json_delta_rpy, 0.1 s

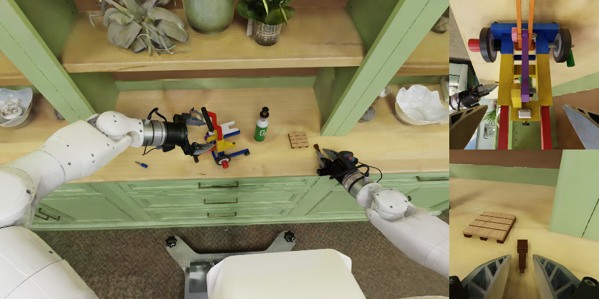R 507 -328 13, 87 24 -43, 27 -96 1, 28. L 536 91 134, 26 -82 -50, 95 30 0, 86. Camera 85 53 809, 50 -2 -87, -5 -100 0

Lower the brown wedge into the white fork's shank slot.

{"right": {"position": {"x": 2.3, "y": 0.7, "z": -1.1}}}
